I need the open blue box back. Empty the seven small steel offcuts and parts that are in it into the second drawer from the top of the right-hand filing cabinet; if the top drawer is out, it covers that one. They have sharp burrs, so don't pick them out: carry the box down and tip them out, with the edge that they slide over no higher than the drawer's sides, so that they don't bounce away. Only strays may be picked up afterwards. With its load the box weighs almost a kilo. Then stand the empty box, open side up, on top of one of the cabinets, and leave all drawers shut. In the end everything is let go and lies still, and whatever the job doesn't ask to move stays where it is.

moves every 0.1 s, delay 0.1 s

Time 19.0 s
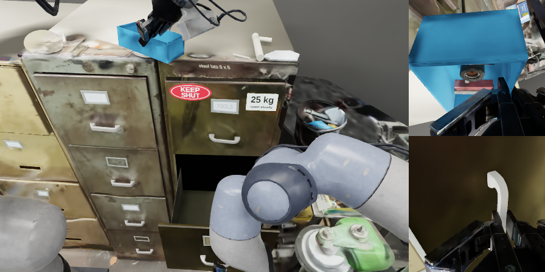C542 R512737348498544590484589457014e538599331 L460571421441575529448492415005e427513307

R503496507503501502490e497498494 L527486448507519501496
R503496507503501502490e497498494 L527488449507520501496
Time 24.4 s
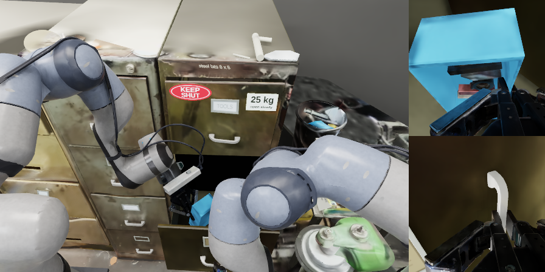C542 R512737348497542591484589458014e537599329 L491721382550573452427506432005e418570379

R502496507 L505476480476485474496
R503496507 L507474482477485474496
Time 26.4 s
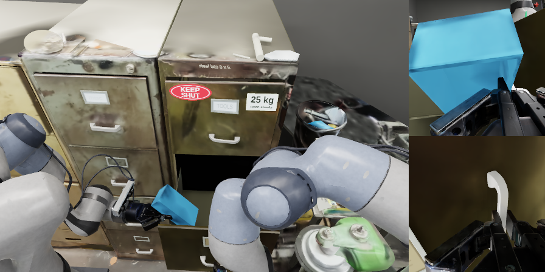C542 R512737348497542591484589458014e537599329 L471715381596481479478501402004e373616367

R503496507 L519481493499501501496
R503496507 L522479492503505509496
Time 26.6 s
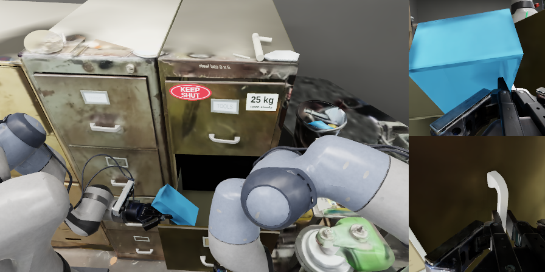C542 R512737348497542591484589458014e537599329 L472715381596480479479501402004e373616367

R503496507 L524476492506508516496e520435525
R503496507 L525473490510511522496e527416527
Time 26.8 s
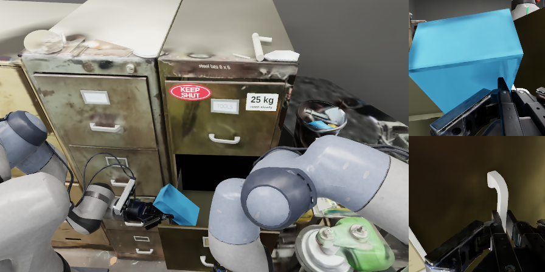C542 R512737348497542591484589458014e537599329 L473715382596485478478502403004e375613368

R503496507 L524471485512513526496
R503496507 L522471480513514528496
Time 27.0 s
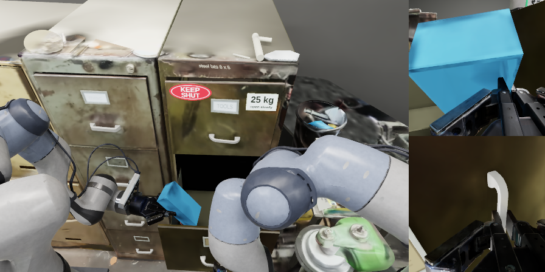C542 R512737348497542591484589458014e537599329 L476715385596498473474505404004e378604372

R503496507 L519472475513514528496
R503496507 L514469473514513527496
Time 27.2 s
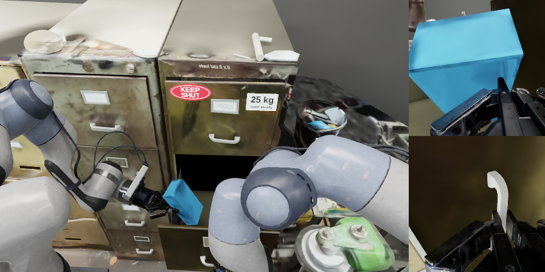C542 R512737348497542591484589458014e537599329 L479713386593515467466508406004e384592376

R503496507 L509467474515513527496
R503496507 L503457477517513526496
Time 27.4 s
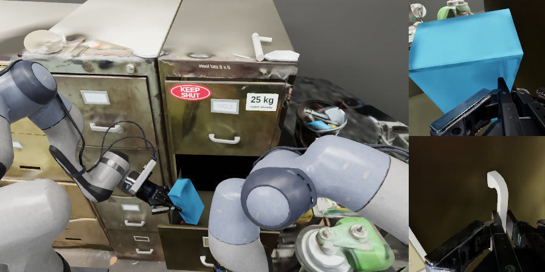C542 R512737348497542591484589458014e537599329 L481711386588531463459511410004e390581377

R503496507 L498448480518513525496
R503496507 L490436484519512524496
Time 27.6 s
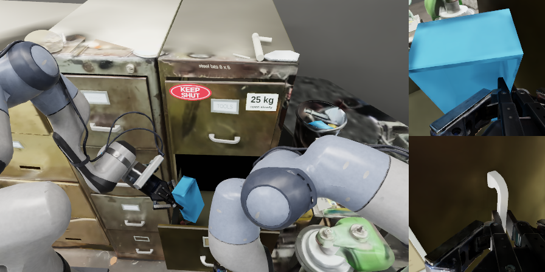C542 R512737348497542591484589458014e537599329 L482707386581545462451515414004e396569376

R503496507 L484429487519512524496
R503496507 L477425490520511525496
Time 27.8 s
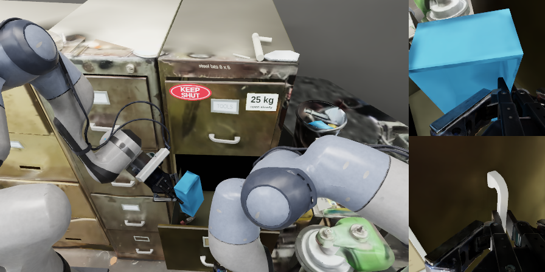C542 R512737348497542591484589458014e537599329 L482699387573558462443519420004e401555371

R503496507 L472424491521511525496
R503496507 L468425492522511526496
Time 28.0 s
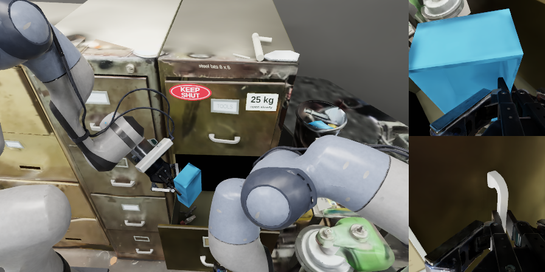C542 R512737348497542591484589458014e537599329 L480688389564569466437522425004e407541363

R503496507 L465427492523511526496
R503496507 L464429494524510527496
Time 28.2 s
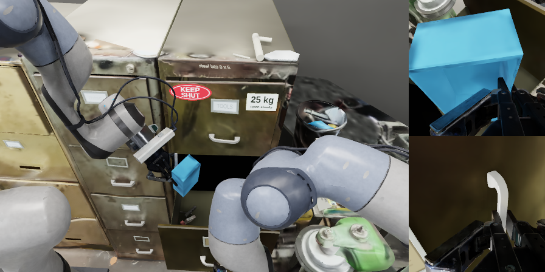C542 R512737348497542591484589458014e537599329 L477677391554579471430523432004e413529350

R503496507 L464431496525509526496
R503496507 L464432497526508526496
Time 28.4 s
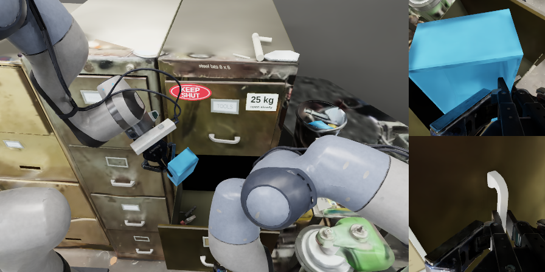C542 R512737348497542591484589458014e537599329 L473667392543587478423523440004e419520335

R503496507 L465432499527508525496
R503496507 L465432499528507525496
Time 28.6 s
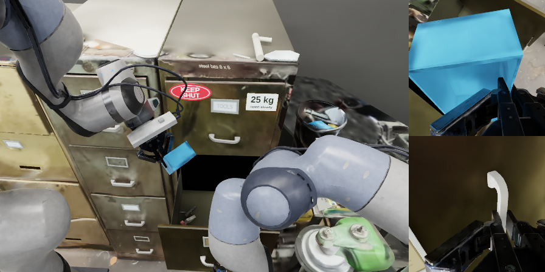C542 R512737348497542591484589458014e537599329 L470656393532594487417521448004e423514320

R503496507 L465431500529506524496
R503496507 L465429500529505524496e518516377
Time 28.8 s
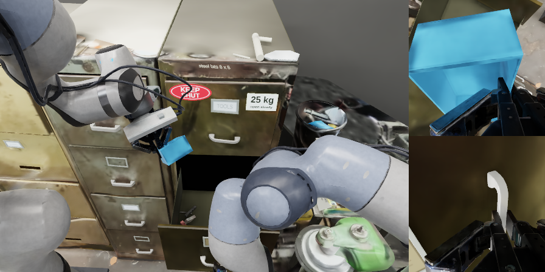C542 R512737348497542591484589458014e537599329 L466647394521598499412519456004e427513304

R503496507 L465428499529504523496e515528380
R503496507 L466427500530504522496
